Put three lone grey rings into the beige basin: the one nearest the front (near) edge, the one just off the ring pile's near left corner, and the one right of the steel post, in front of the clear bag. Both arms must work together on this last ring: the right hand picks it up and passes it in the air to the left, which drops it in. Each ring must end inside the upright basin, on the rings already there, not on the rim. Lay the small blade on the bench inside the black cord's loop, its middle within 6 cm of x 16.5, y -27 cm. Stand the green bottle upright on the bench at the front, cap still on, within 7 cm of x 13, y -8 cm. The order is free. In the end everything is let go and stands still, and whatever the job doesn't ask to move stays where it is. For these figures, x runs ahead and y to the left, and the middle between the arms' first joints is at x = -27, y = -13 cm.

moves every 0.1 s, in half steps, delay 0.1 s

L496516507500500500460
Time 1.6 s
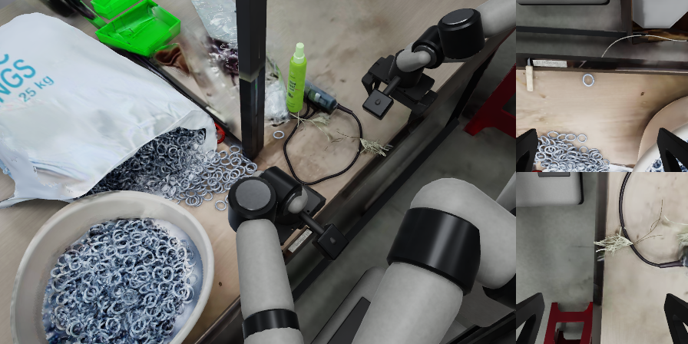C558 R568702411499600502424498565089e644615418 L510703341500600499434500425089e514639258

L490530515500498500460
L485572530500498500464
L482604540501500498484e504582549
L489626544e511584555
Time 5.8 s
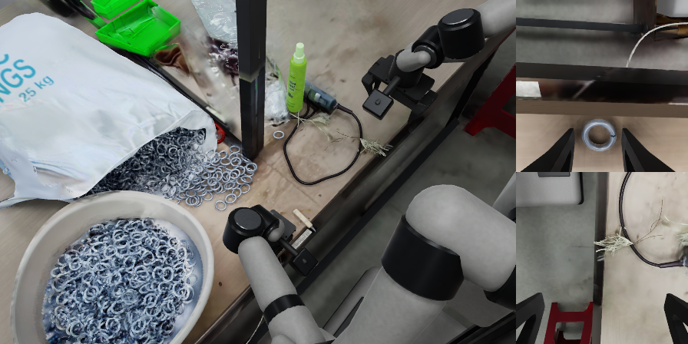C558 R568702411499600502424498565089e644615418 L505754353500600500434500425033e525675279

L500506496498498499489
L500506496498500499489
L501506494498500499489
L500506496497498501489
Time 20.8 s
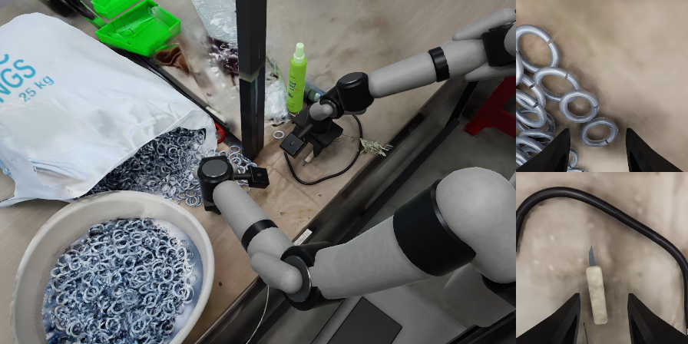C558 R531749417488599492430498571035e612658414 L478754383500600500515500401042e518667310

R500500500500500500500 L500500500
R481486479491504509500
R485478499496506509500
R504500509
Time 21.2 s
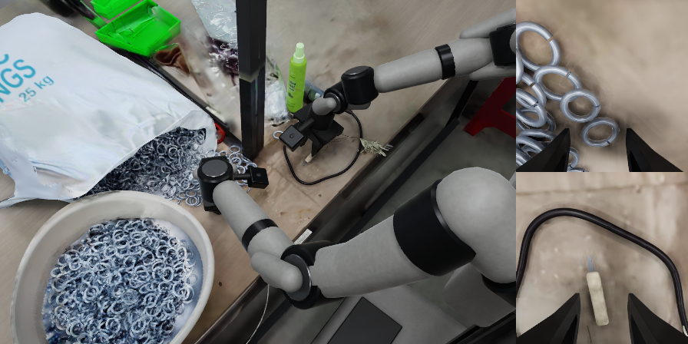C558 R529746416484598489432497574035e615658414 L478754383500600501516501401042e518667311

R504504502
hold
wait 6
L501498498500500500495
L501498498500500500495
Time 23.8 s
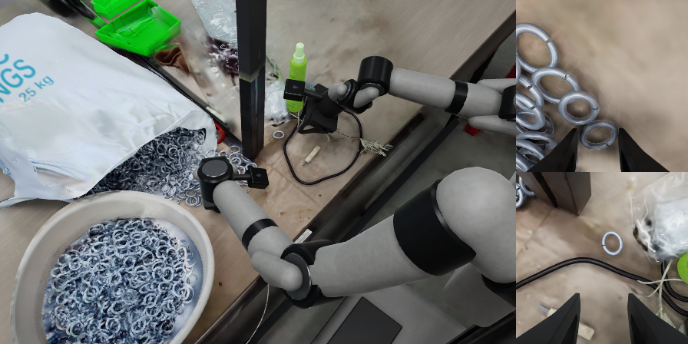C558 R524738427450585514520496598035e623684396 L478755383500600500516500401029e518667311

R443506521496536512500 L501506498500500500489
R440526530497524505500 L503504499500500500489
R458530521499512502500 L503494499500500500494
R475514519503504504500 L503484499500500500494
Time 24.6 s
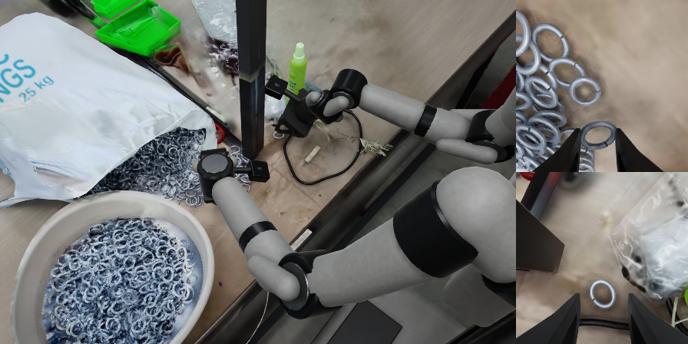C558 R513744432449583524542499591035e609689385 L478747383500600501516500401026e517666307

R496492500 L497490496
R495490502 L498496499
R495492502
R494492504
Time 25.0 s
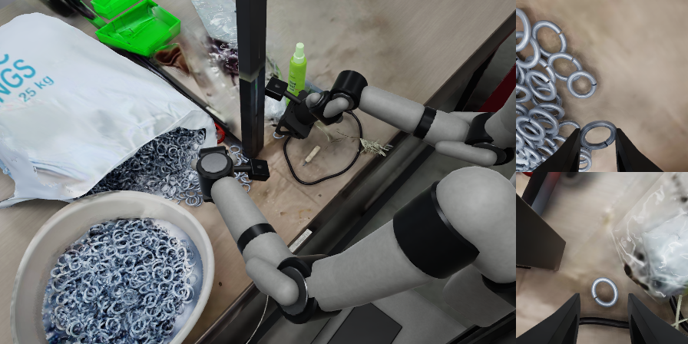C558 R513745432449583524542500591035e608690384 L478746382500600500516500401026e516666305

R496492504
R496492503
R496492503
R496492504
R496492504
R496492503
R496492504
R496492504
R496492504
R493508505501502503505
R489526508501502503505
R491536504
R496532503
R493512505
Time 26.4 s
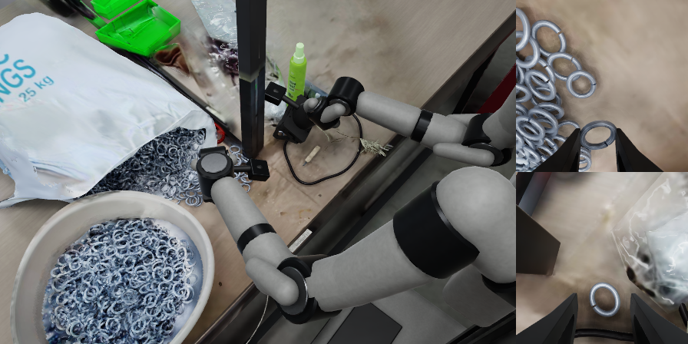C558 R512750432449583524543500590039e607690383 L478746382500600500516500401026e516666305

R494498504
R493490505
R493492505
R494494504
R493492505
R494492504
R496492504
R496492504
R496494504
R496496504
R496494504
R496492504
R496494504
R496498504 L498482499501496503500
R493502505 L498462499504494506500
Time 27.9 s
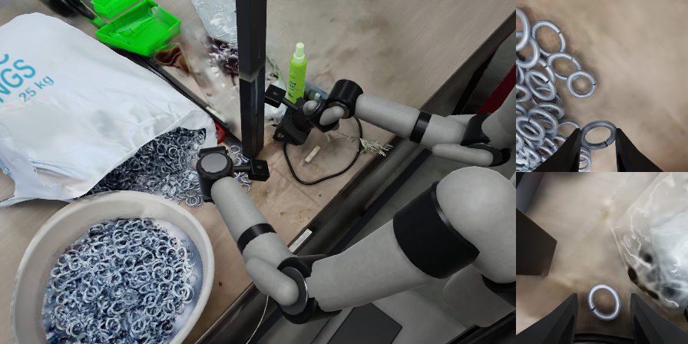C558 R512752433449583524543500590039e606690383 L478745382500600500516500401026e516666304

R495504506 L495420493505488512500
R496502504 L489392486507480517500
R493498505501500503495 L475382465509472518500
R494498504501500503495 L462384447509468518500e476446423
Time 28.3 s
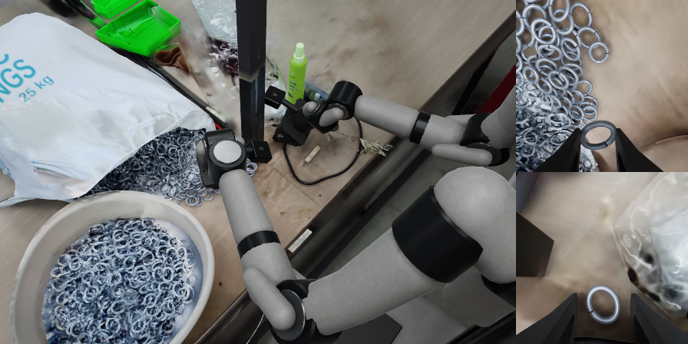C558 R512753433449583524543500590039e606690383 L477726383490599506526509404026e514663294

R494498504502500501490 L437420415507462513500e479442420
R496498504502500501490 L412444398507460508500
R496498504501500503490 L399472389507460504500
R496498503501500503490 L406498384504464500500
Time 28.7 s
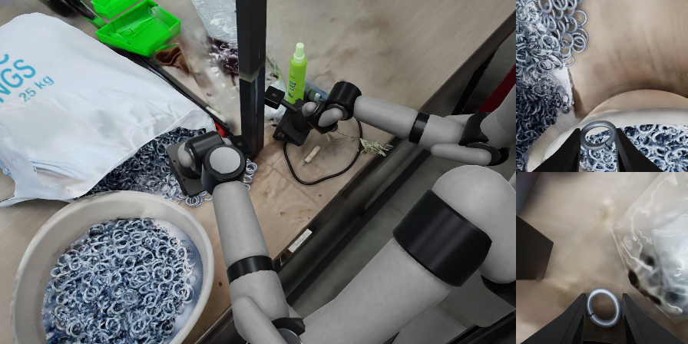C558 R511753433449582524543500590026e606689383 L464710367482598509549517415026e511654280

R496498503500500500490 L420530391504466497500
R498496504500500500495 L423546399504466497500
R501486503502500501495 L445572423503472495500
R503476499500500500495 L463586448502480496500
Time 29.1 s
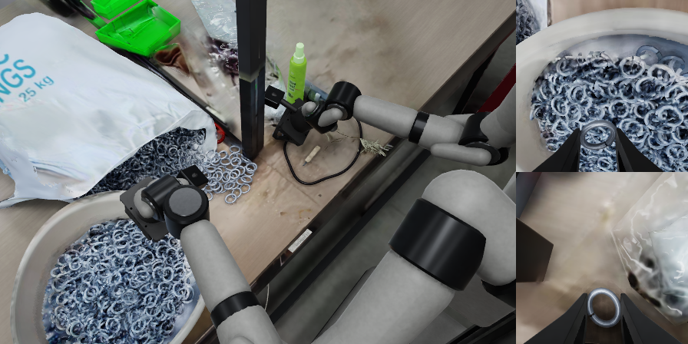C558 R511753433449582524543500591024e606689384 L448715348481598508568519429026e512652271

R503456495499500502505 L484570479504488497500
R505446494 L496548496
R504456496 L493518501
R504474496 L491502500
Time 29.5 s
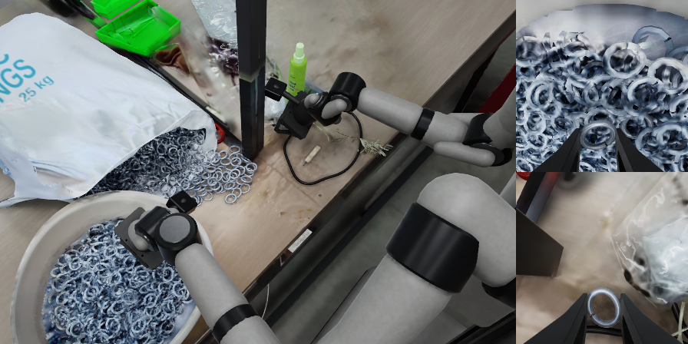C558 R512745433448582524543500590024e608690384 L446727343483598508574518435026e514657272

R504490496 L493498501
R501496498 L493498501
L493498501
L493498501
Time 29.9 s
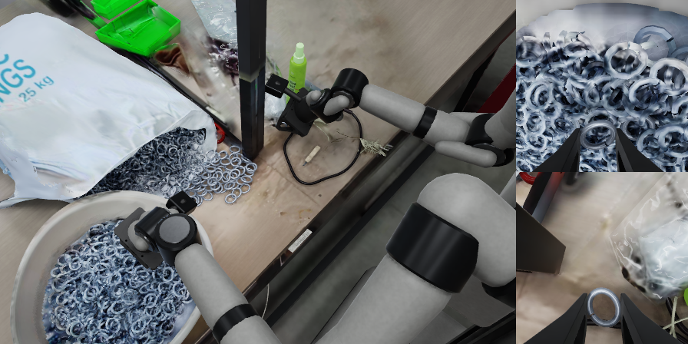C558 R513743433448582524543500590024e608690384 L446728343483598508574518435026e514657273

L493498501
L496498500
hold
hold
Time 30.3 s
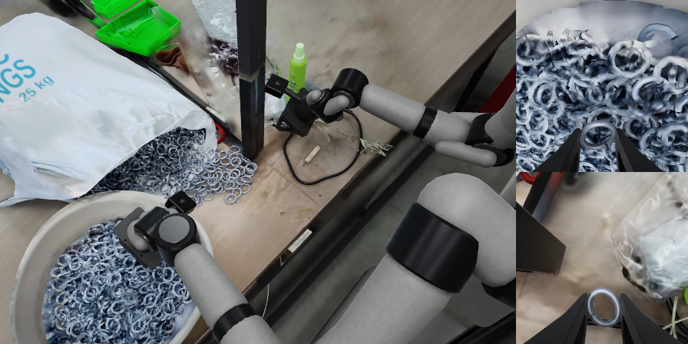C558 R513743432448582524543500590024e609690384 L445727343482598508574519435026e514657273

hold
R502488492495496506500 L502482501507502499521
R505480485489494513500 L508464502515506496521
R515462470476486526500 L522426504534512490515
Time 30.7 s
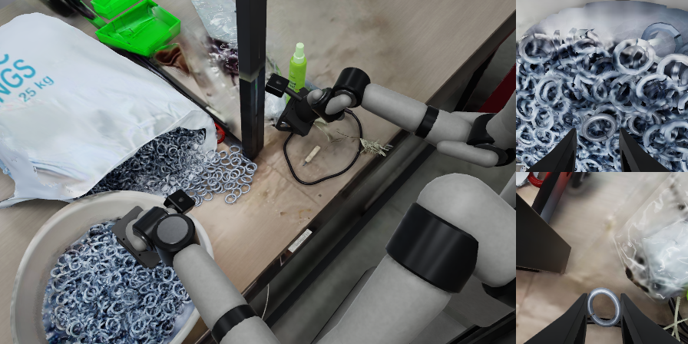C558 R512741431445581521541504591024e611691384 L445725344482598512573521435038e514656271

R528452458467482535500 L538402505546518485500
R534442454462480539500 L555410505552522486500
R528442445461476543500 L574434513554524482500
R516440441459476546500 L603480522554526478500
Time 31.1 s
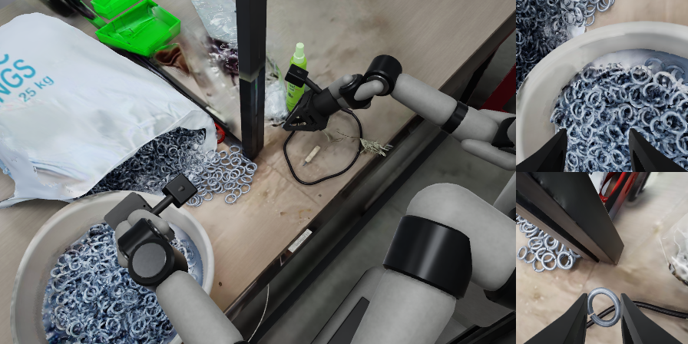C558 R516730422425566494523535591024e623693383 L451703348493587548566540437046e516649259

R510442440459476546500 L613504530556526477500
R497444434457476546500 L621512536558526478500
R488444434459476546500 L619510539558524478500
R479444434459478546500 L613502543561522477500
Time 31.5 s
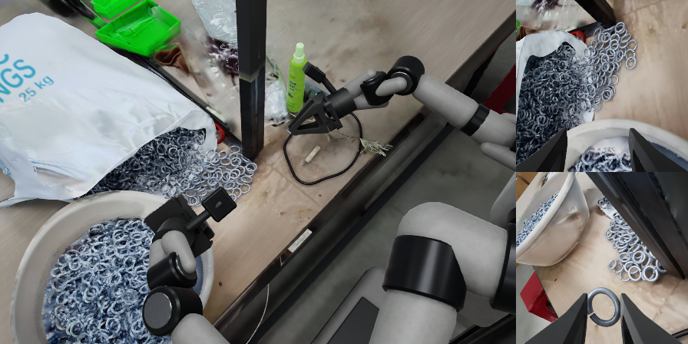C558 R516716408412531464491563577024e631694380 L473701355516560578561556444046e522653252

R478450433458478544500 L610496544561522477500
R473446428457478546500 L609498555561522477500
R471444429456476547500 L609496568560522479500
R475450443462480541500 L585494581543516486500
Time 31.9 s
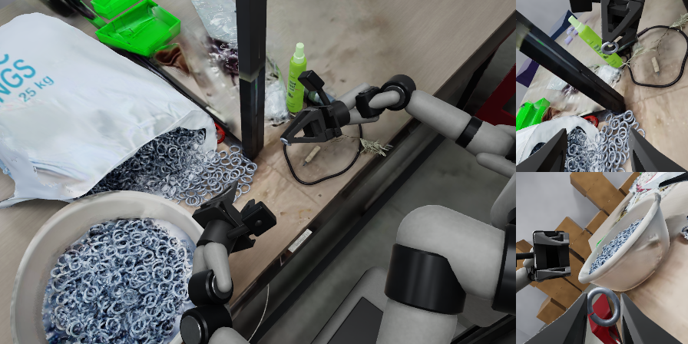C558 R512705394416490446457574552024e628695377 L496701364537519591562568461046e530670258

R477458453470484534500 L558486585530510493500
R481464470480490526500 L530486564517506497500
R487476480487494516500 L519492543507504499500
R496488496494498508500 L511498519
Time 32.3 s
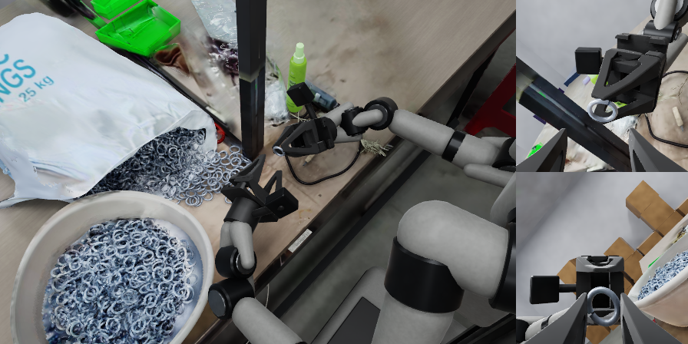C558 R509699385427463443438571533024e622696374 L506699378543500590564571470046e535682270

R496494498 L504500506
L504504502
L504504502
L504504502
L504504502
L504504502
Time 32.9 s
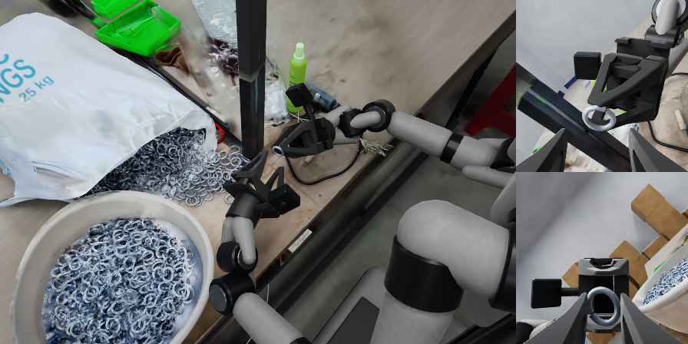C558 R508698384428460443436571531024e621696374 L507699379543499590563571470046e535682271

L504504502
hold
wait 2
L504498511
L506496519
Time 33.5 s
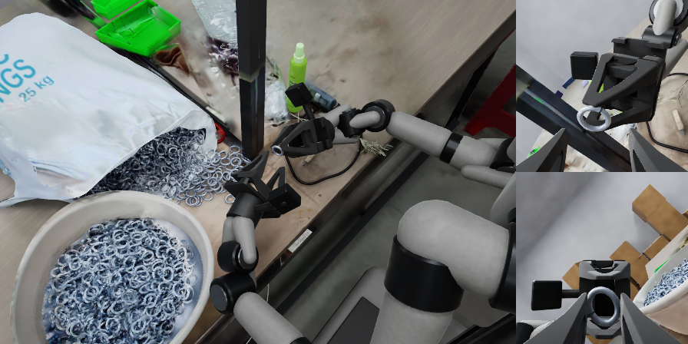C558 R508697384428460443436571531024e621696374 L507699379544500590563571469046e535682271

L508492520
L506492519
L505492512
L502490505
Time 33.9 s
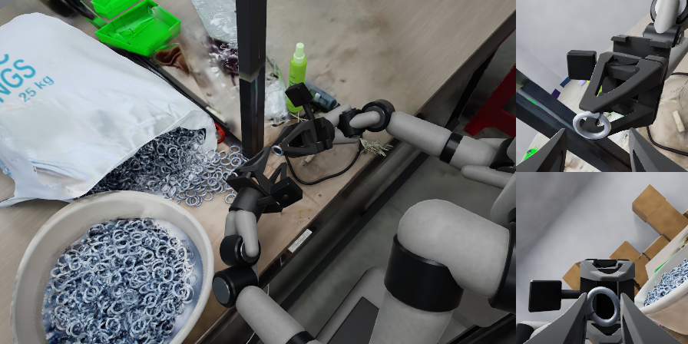C558 R508697384428460443436570531024e621696374 L509700382544501590564570468046e535683273

L499492502
L499494502
L500494500
L500494500
L500494500
L500494500
L500494500
hold
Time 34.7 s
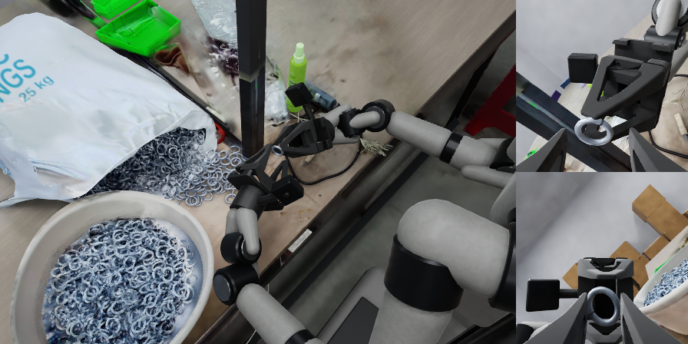C558 R508697384428460443436570531024e621696374 L509699383544501590563571469046e535683273

hold
hold
L500498504503500499495
L504496511503500499495
L504496513500500500492
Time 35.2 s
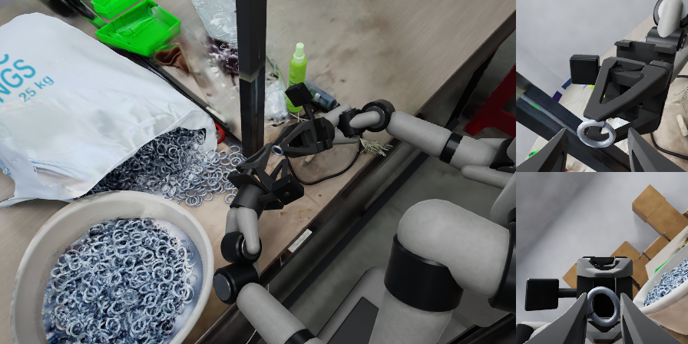C558 R508697384428460443436570531024e621696374 L509699383544500590563571469043e535683273

L504498509
L502498505500500500491
L501498503502500501491
L501498503502500501491
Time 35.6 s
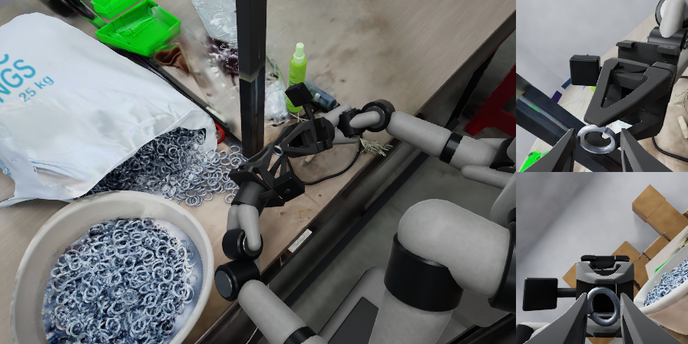C558 R508697384428460443436570531024e621696374 L509699385544500590564571469031e535684274

L501498503500500500491
L499498502500500500491
L500500500500500500491
L500498500500500500495
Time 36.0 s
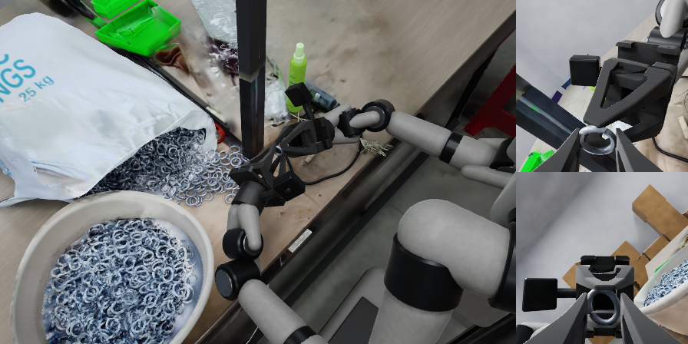C558 R508697384428460443436570531024e621696374 L510699385543500590564571469026e536684274

L500498500500500500495
L500498500500500500495
L501498503503500499505
hold
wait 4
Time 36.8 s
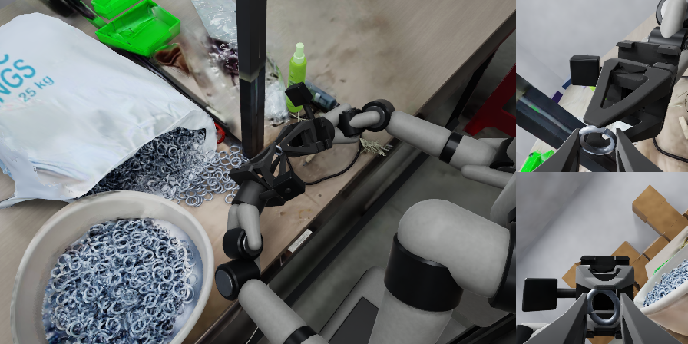C558 R508697384428460443436570531024e621696374 L509699385543500590564571469026e536684274

hold
hold
R500500500500500500540
R500500500500500500540
R500500500500500500540
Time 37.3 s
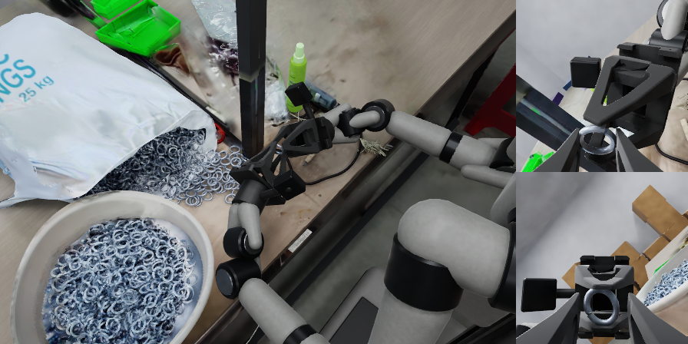C558 R508697384428460443436570531045e621696374 L510698385544499590564571470026e536684275

R502500501500500500520 L497502496
R508500515501500498508 L488502479495498502500
R516500530503502499500 L482504464492496503500
R534502571512508499500 L450508430478490504500
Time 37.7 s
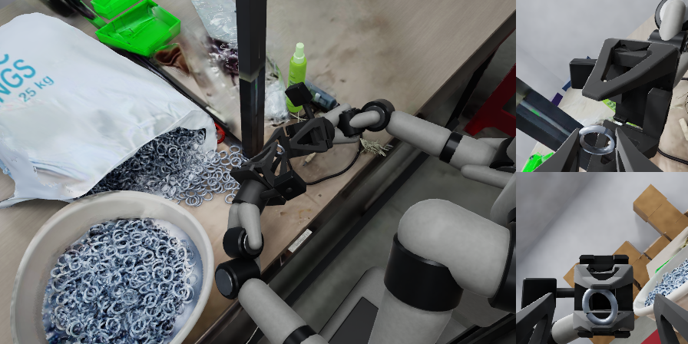C558 R509697385429460443436570530074e621696375 L509698384544500590563572469026e535682272

R548506600520512496500 L429516409465484503500
R561516615532518494500 L405522403449476508500
R563518615541522494500 L399526416439472510500
R566526614547528490500 L398526422436472511500
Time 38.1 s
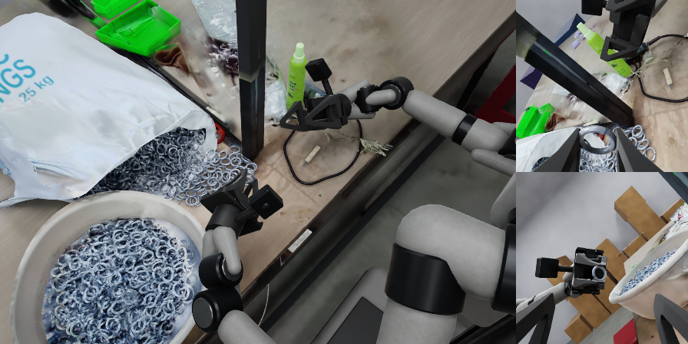C558 R518700404422470445442567547074e627694380 L493699368530526592565565460026e531671258

R568532610550530489500 L398524422436474511500
R570536606550530489500 L400524423436474511500
R570536611550530489500 L403526422435472510500
R569534613550530489500 L405530426437472509500
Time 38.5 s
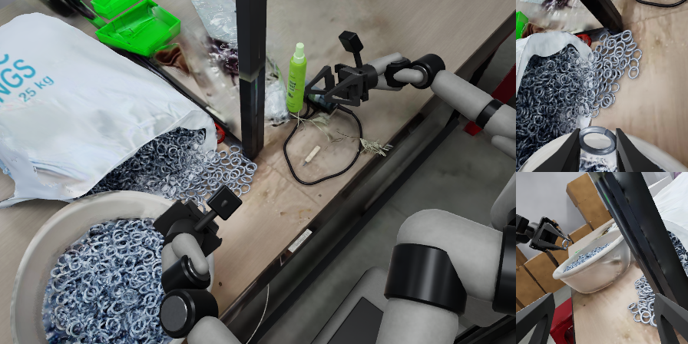C558 R532706427410492456458548577074e636692383 L470704353508565576570551449026e524653251

R566532614550530489500e530486515 L405532430439474510500
R552548606548532488500e515490514 L407544440445476511500
R537556601549532487500 L410552448452476512500
R497554568538526490500 L437564469462480508500
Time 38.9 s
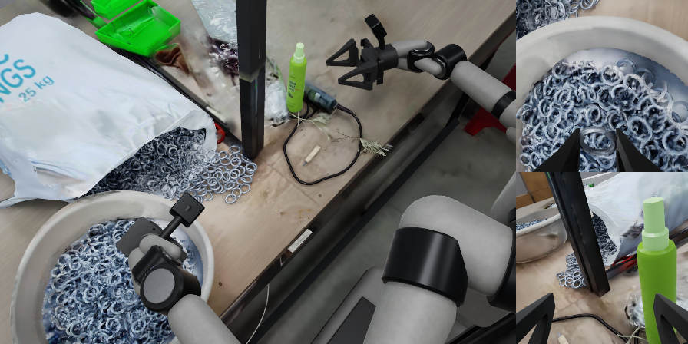C558 R543714448403511477479519596074e640690385 L452713339491590542576533444026e518647255

R464546540531518496500 L454568479472484506500
R455530513518510500500 L472554488483490503500
R469518504509506500500 L483534494488492501500
R486504506506504501500 L490512497496496500500
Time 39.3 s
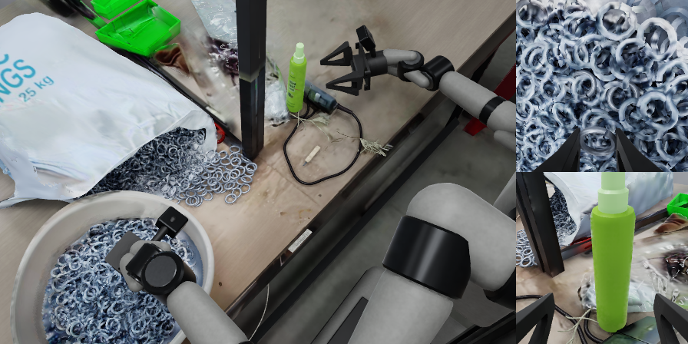C558 R538723455402517490490502600074e634691386 L444726335485596524580526446026e517655263

R495496506 L496502496
R499496506 L499500493
R499498506 L499502493
R499496506 L501502494
R500496504 L501502494
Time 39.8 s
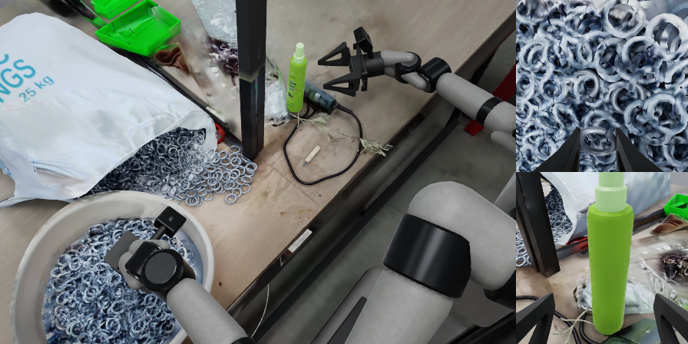C558 R537724455402517491491501600074e633691386 L444727335484596523580526447026e516656264

R500496504 L501502494
R500496504 L500502496
R500496504 L501504494
R500496504 L500502496
R500498504 L500502496
R500498504 L500502496
R500498504 L501502494
R501498503 L499502493
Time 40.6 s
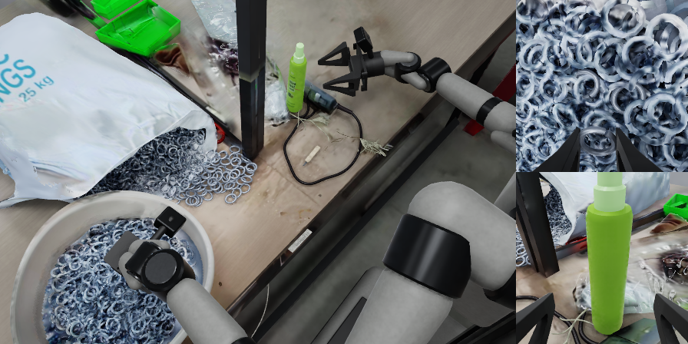C558 R537724455402517491491501600074e633691386 L444727335484596523580526447026e516656264

R487498504 L500502496498500499521
R475500505 L500500496498500499521
R450502502 L504484493498498499515
R436504504 L505466489
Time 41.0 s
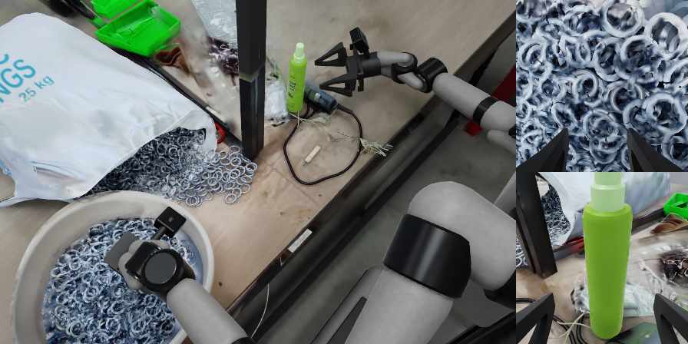C558 R534725456402518492492500600074e630690387 L444727335485596522581525447045e516655263

R432504502 L508438484
R438500503 L510422476
R454498502 L512442477
R469498500 L508468479
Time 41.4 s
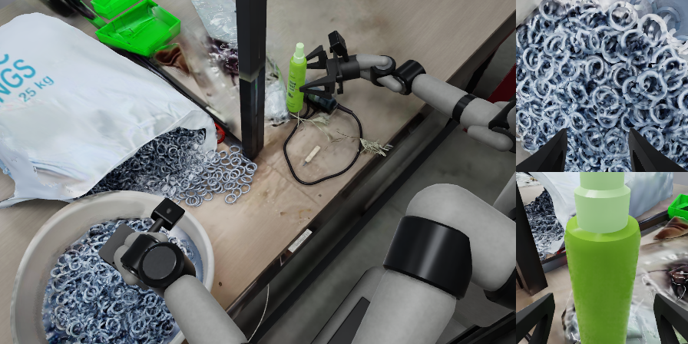C558 R522727455402518492492500600074e622689390 L444714333483596523581527447046e516647259

R486498502502500501491 L510494489
R495498502500500500491 L510504494
R498498504500500500482 L504504496
R499498502500500500482 L504502497
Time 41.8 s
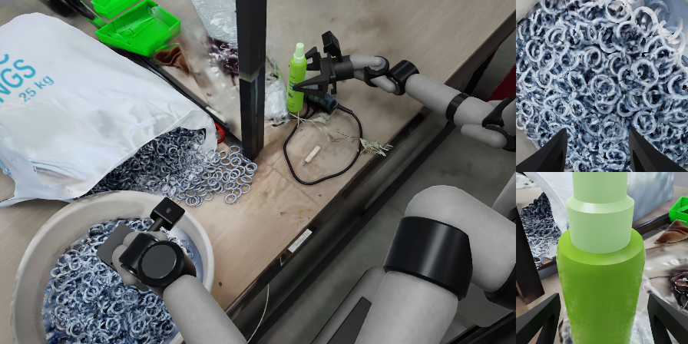C558 R520727455402517492492500600062e619688391 L445711331484596522581526447046e516644257

R499498502501500498482
R499498502500500500482
R500500500500500500482
R499498502502500501482
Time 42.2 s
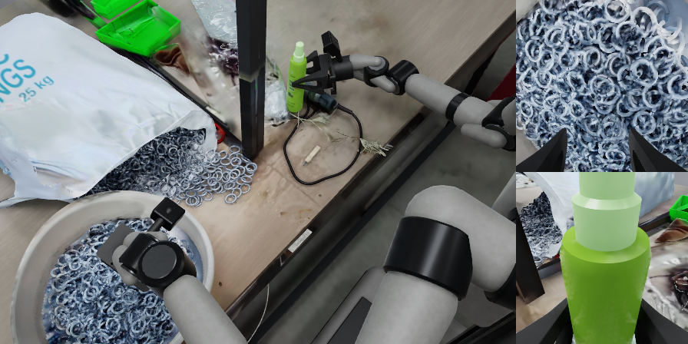C558 R520727455402518492492501600041e619688391 L445711331484596522581526447046e516643257

R501498503502502501482
R499496502502500501491
R499496502502500501491
R499486502500500500491
